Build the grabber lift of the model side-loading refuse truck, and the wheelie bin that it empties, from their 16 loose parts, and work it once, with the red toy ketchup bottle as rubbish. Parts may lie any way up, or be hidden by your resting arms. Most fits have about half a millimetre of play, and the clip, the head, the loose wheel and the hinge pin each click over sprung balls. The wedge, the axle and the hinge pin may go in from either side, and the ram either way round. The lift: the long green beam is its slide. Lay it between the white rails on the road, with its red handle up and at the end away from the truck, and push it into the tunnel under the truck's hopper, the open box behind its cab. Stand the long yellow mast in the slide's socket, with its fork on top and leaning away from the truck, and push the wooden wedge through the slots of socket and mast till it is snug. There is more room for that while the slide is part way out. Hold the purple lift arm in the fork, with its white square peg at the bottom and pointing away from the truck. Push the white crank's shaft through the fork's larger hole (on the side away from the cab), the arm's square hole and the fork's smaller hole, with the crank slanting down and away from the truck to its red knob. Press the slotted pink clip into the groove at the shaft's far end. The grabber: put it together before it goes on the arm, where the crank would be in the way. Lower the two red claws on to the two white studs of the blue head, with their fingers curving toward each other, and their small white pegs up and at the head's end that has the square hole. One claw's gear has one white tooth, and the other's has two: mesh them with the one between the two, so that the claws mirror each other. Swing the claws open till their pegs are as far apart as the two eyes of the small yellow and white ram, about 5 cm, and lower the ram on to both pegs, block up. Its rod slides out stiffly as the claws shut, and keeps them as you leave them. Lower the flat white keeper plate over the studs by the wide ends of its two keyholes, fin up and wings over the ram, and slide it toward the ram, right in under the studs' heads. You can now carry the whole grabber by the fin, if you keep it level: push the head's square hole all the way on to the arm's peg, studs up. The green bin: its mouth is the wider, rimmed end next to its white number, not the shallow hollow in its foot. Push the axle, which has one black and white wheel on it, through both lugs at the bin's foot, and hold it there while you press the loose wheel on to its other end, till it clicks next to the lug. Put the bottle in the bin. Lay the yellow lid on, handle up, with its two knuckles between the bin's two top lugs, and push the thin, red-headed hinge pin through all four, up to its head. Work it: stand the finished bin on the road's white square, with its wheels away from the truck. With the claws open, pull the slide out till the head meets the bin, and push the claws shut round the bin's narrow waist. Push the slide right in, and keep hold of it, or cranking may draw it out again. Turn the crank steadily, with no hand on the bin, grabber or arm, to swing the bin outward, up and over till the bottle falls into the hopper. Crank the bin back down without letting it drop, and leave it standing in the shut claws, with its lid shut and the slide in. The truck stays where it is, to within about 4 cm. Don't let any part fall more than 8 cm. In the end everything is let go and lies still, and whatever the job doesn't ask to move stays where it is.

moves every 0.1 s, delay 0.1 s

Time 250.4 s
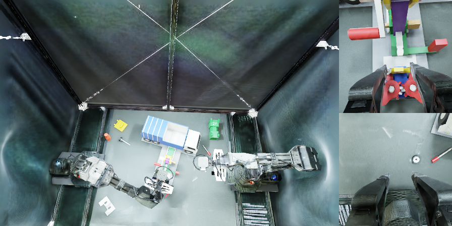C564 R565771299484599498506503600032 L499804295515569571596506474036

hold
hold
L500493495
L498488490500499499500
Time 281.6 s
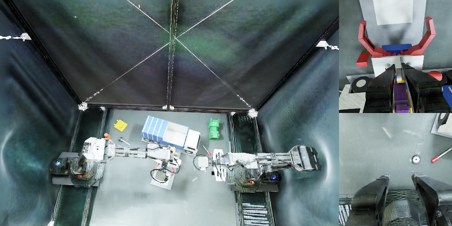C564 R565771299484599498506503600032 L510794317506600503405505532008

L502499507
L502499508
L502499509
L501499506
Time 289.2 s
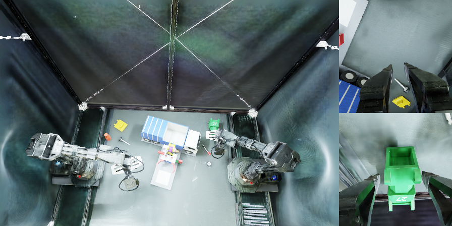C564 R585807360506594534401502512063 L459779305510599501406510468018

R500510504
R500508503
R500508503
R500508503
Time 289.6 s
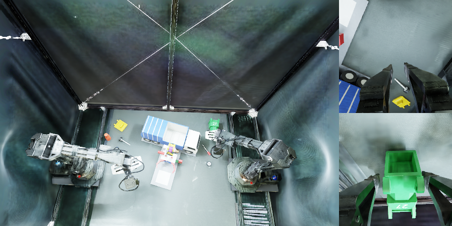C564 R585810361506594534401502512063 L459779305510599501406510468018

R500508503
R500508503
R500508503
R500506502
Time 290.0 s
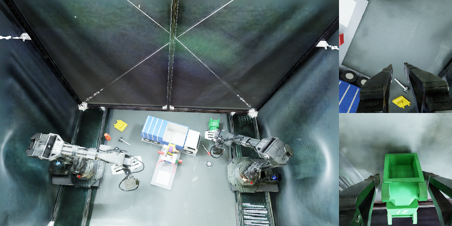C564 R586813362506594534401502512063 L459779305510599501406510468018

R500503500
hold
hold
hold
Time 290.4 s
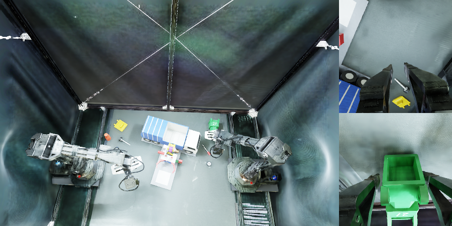C564 R585813362506594535401502512063 L459779305510599501406510468018

R500500500500499501460
R500500500500500501460
R500500500500500500460
R500500500500500500460
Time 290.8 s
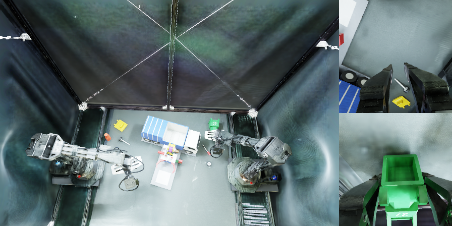C564 R585813362506594535401502512051 L459779305510599501406510468018

R500500500500500500460
hold
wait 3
R500494500 L502495498499497499540
R501489500 L504488497498494498540
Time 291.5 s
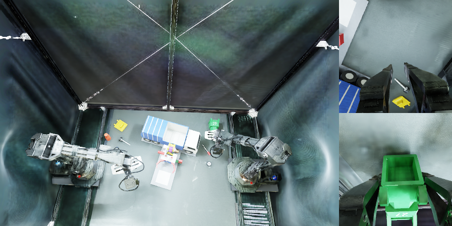C564 R585813362506594534401502512051 L459779305510599501406510467031

R501480500 L506485495496488495532
R499473502 L509482494494483493512
R497463503 L510484494494483493500
R495455505502500502490 L510485495494485493500
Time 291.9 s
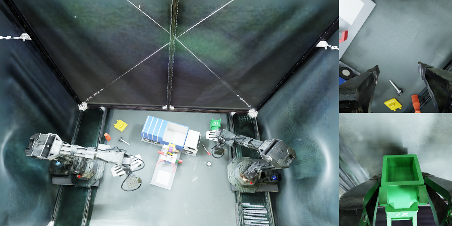C564 R587807360507594533401504512051 L461775302515599497414512451062

R495452505502501503490 L509487496495486493500
R492456495506497506490 L510486497495485493500
R491460484509493509490 L511486496495484493500
R490468479509491509490 L510487496495486493500
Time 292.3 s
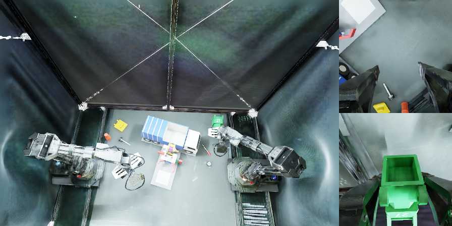C564 R586792358500592539400497508051 L463772300522597495426513433062

R487476473507488508490 L511487496495486493500
R483480470506486507490 L511486495495485492500
R484483475505487506490 L510487495496487493500
R482485474504487503490 L510488495496488493500
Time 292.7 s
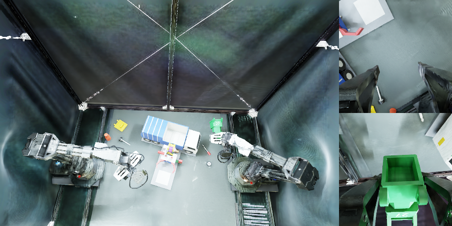C564 R582786349488589543401489494051 L465770299528596494439513422062

R480485472503488500490 L510488495496488493500
R477485468503486499490 L510488494496487493500
R474484468503487497490 L510488494496487494500
R471482470504488497490 L511487494496488493500
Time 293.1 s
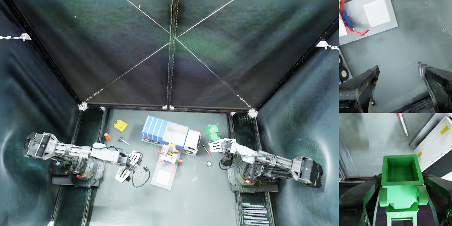C564 R576784339484589543402492480051 L467768297534594494454512412062

R469481470504487497490 L511487495496488493500
R468483470505488496490 L511487495496487493500
R468483470505490496490 L511487495496487493500
R468484469506490496490 L512487494496488492500
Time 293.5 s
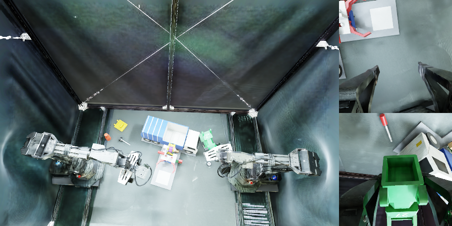C564 R568780329484588545406500466051 L469766295539592496470508405062

R468484469507491496490 L512487495496488492500
R467485469507493496490 L511487495496487492500
R467486469508494497490 L511487495496487493500
R467486469509495498490 L511488495496488493500
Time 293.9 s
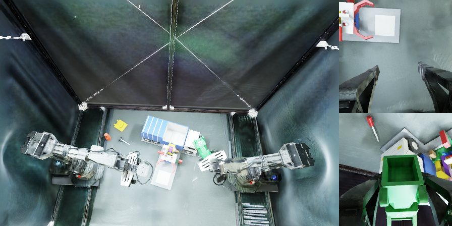C564 R558776318486585550409509459051 L472764293546589498487504401062

R466486468509497499490 L511487495497488493500
R466486468509498499490 L512488495497488493500
R466487469510499501490 L512488495497487493500
R466487468510500502490 L512489495497487493500
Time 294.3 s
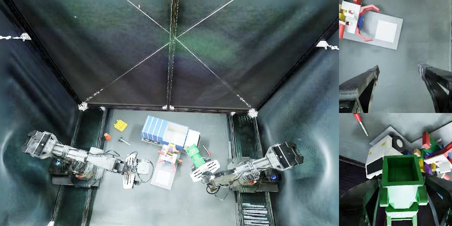C564 R547774307488579561411518458051 L474761290551586502507499400062

R466487468510501503490 L512489495497488493500
R466487468510502505490 L513490495497488493500
R466488468510503506490 L513490495497488494500
R466488467509504507490 L513491495497488494500
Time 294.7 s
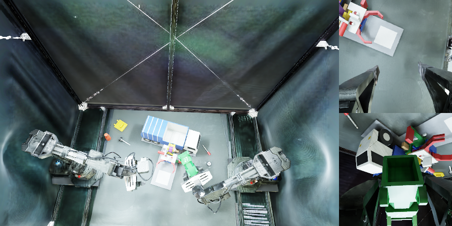C564 R538773298488571569409521463051 L477760288555583506522493403062

R465488469509506509490 L513491495497488494500
R464488469508507511490 L513491495497488493500
R465488471508507512490 L513491495497488493500
R464488471507508513490 L514491495497487493500
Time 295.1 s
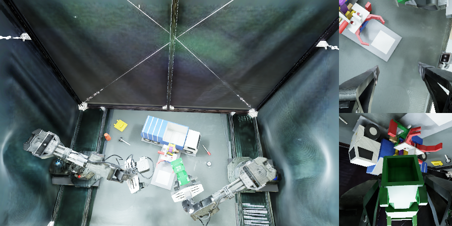C564 R526773288489562577405516473051 L480758286558581512538486408062

R463488472506509515490 L514491495497486493500
R470488477504507513490 L512491496498489494500
R468491484503508513490 L513492495498488494500
R463495489502510514490 L514492495497485494500
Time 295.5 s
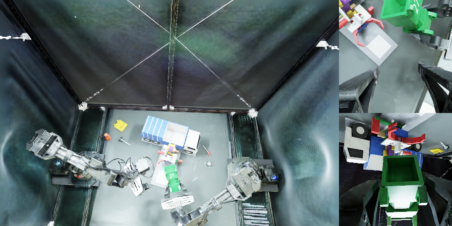C564 R515773281490555583402506484051 L484757283560578517552478418062

R471494494501508512490 L511493496498489495500
R484490499500505508490 L512493496498488494500
R492486500500502506490 L515492496497484493500
R495485500499501505490 L517493494496482492500
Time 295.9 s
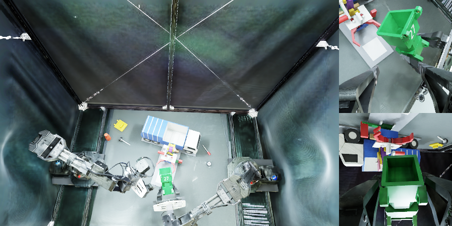C564 R509776279492553584400500491051 L487756281561575525566470431062

R496486499499501505490 L518494494496482492500
R497486499499501505490 L518496496496481492500
R497486500499500505490 L517498497496482493500
R498488500500500504490 L512497499499489495500
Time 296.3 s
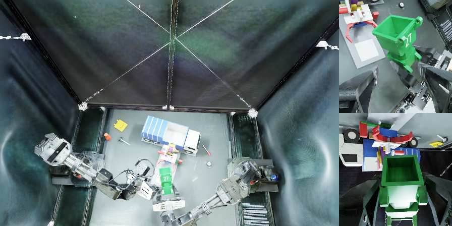C564 R508775279492553584400498491051 L493757278559573534578459452062

R498490500 L509498501500493496500
R499491499 L508499501500495496500
R500493499 L509501501500495497500
R500495499 L508501501500496497500
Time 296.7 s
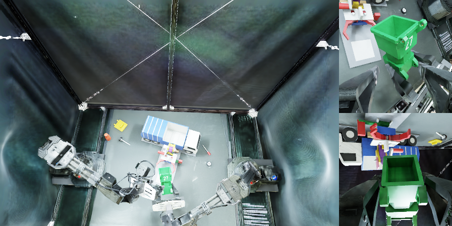C564 R508773279491553584400496491051 L496758278558572537580456460062

R500496499 L508500502500496497500
R500498499 L508500502501496497500
L507499502501497497500
L505497502
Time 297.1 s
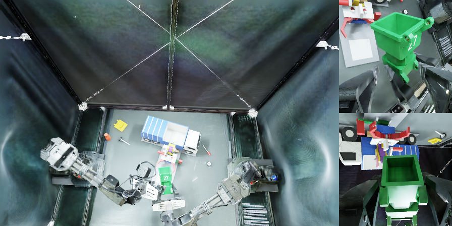C564 R508773279490553584400496491051 L497761277557572539582454465062

L503494502
L502494502
L502494502
L502495501
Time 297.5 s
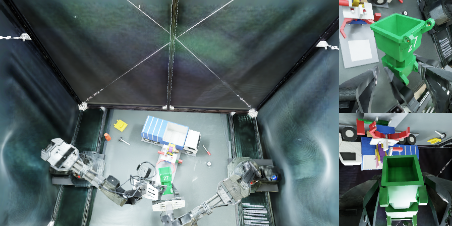C564 R508772279490553584401495491051 L498760278558571540581454464062

L501496501
L501497500
hold
hold
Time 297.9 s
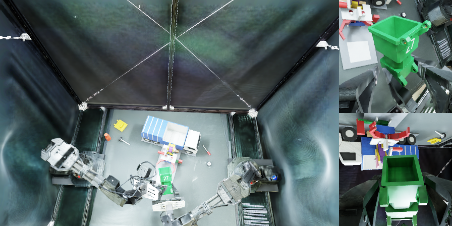C564 R508772279490553584401495491051 L498759278559570540581453464062

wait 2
L502503501498500501500
L504506503495499501500
L508510506495499501500
L511513509
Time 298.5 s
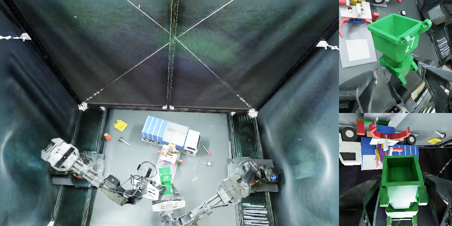C564 R508772279490553584401495491051 L499760278558572537581452466062

L511515509
L507513506
L505512506
L505511506
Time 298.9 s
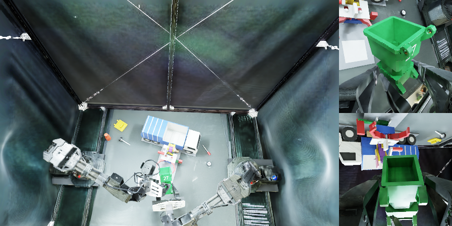C564 R508772279490553584401495491051 L502763279559572536581451467062

L505512507
L505512507
L505512507
L505512507
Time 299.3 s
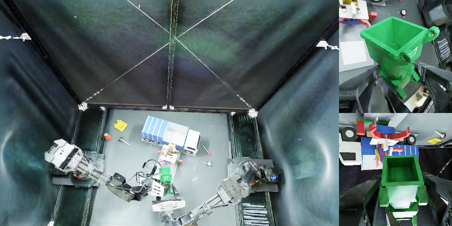C564 R508772279490553584401495491051 L504765280559572536581451466062

L503510506
L501508505
L500507504
L499506504
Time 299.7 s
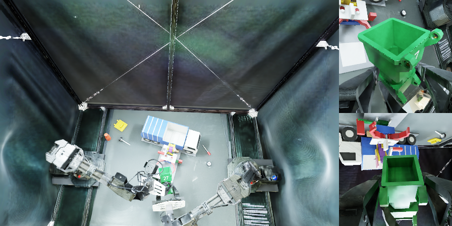C564 R508772279490553584401495491051 L505766281559572536581451467062

L499506504
L499506504
L499506503
L499504503
L499502501
L499502500
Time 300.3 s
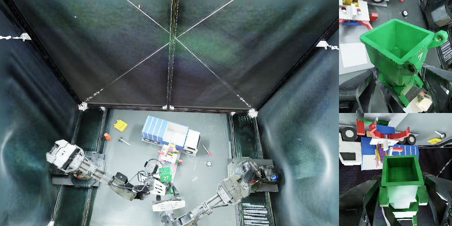C564 R508772279490553584401495491051 L505767282558573537581452467062

hold
hold
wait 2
L500500500500500500460
L500500500500500500460
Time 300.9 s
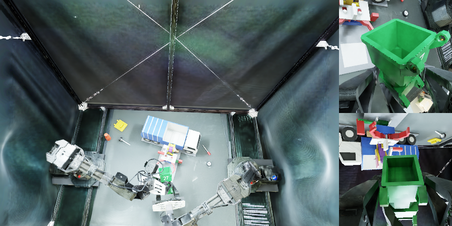C564 R508772279490553584401495491051 L505767282558573537581452467051

L500500500500500500460
L500501499500500500460
L500501500500500500460
hold
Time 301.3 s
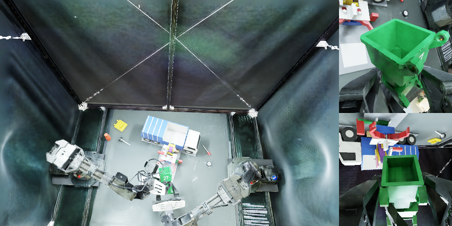C564 R508773279490553584401496491051 L505767281558573537581452467051

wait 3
R501500500500500499514
R500500500500500499513
R500500500500500500511
L501497500
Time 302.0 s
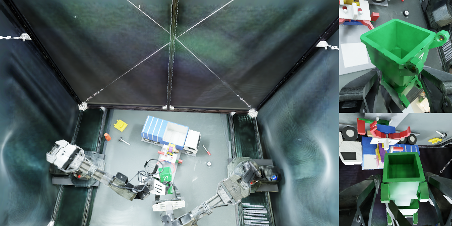C564 R508772279490553584400496491063 L505768282557573537582453467051

L500496500
L500497499
L501497500
R501497494 L501496499
R502492488 L501496498
R504487478 L501496499
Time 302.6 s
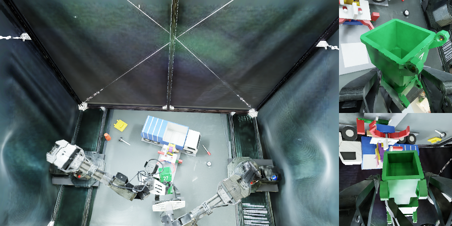C564 R508770278490553584401495492063 L505768282557573537582453467051

R505486472 L501496499
R504482471496499504500 L501496499
R503477473492498509500 L501496499
R503476476488498513500 L501496499
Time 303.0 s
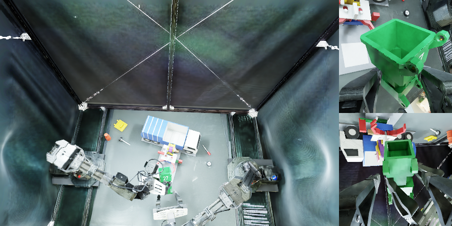C564 R509763267485557581401488490063 L505768282557573537582453467051

R504472477485498516500 L501497499
R507470476483498516500 L501497499
R510471476483498515500 L500498499
R519474478483498513500
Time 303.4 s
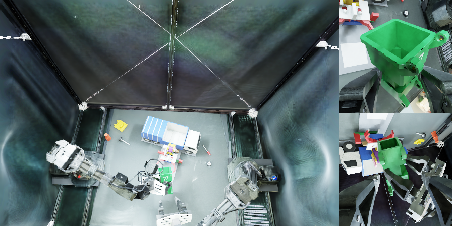C564 R510754259473566570405469492063 L505767281558573537581452467051

R527477481483497511500
R523485487488498507500
R527496497490500504500
R533505505490502503500
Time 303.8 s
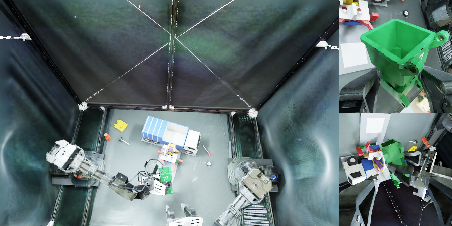C564 R518747254463573558410458496063 L505767281558573537581452467051

R537505508489502503500
R536510513490503501500
R535517517490505500500
R533521521490507500500
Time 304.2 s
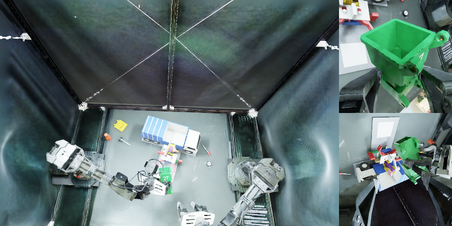C564 R531748258462578549412454506063 L505767281558573537581452467051

R530524524490510500500
R527526527489513500500
R521525525491512499500
R520526527496510497500
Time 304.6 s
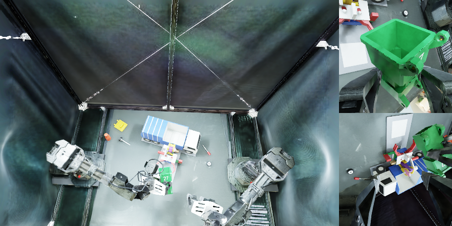C564 R541754267467584543415454524063 L505767281558573537581452467051

R520529528501508495500
R520530530502507494500
R518531532504508492500
R517531534506509491500
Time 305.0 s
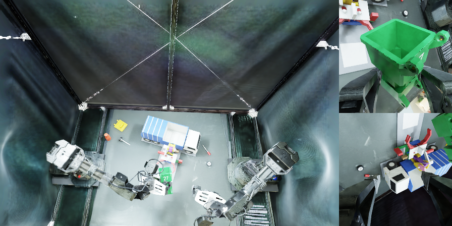C564 R547760275473585545414457529063 L505767281558573537581452467051

R516532534507509490500
R511524523505506492500
R510524524505507492500
R510527529506508491500
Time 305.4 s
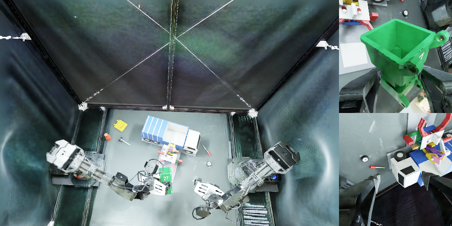C564 R551767284483584552414462533063 L505767281558573537581452467051

R511531534507510489500
R509533536508512487500
R507535536508513486500
R506532531507512488500
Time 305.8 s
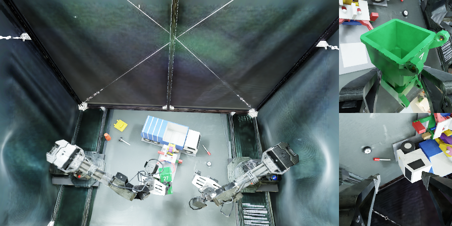C564 R553774295498581558415468542063 L505767281558573537581452467051

R505523520505508491500
R504515509503504494500
R504511504502502496500
R504510503502501496500
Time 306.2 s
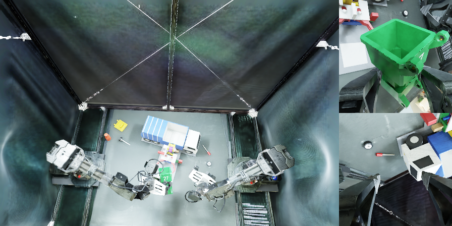C564 R553778299505580560416471546063 L505767281558573537581452467051

R504510503502501496500
R503507503501501497500
R502504502 L500505503503501499490
R502503501 L499509506505503499490
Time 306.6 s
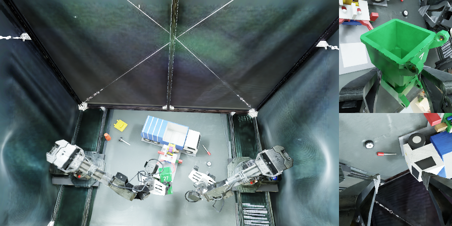C564 R554780300508579561416473546063 L506767282558572538581452467051

L496518509511506500490
L494523512517508500490
L494526513520509500490
L494528512521510500490
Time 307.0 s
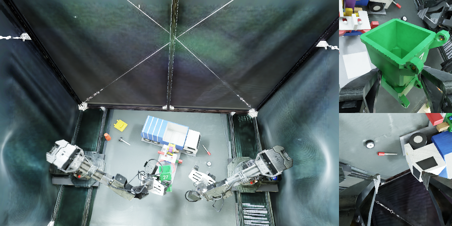C564 R555780300509579561416473546063 L505771286564564544577456453051

L494531512521510501490
L494533512522510501490
L494534512522510501490
L494534511522509501490
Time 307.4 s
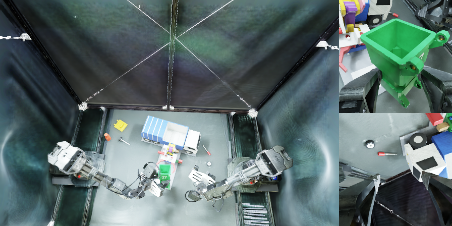C564 R555780300509579561416473546063 L504780290572549550568468434051

L494533512523509502490
L493533512523509502490
L493532510522509501490
L493530510520508501490
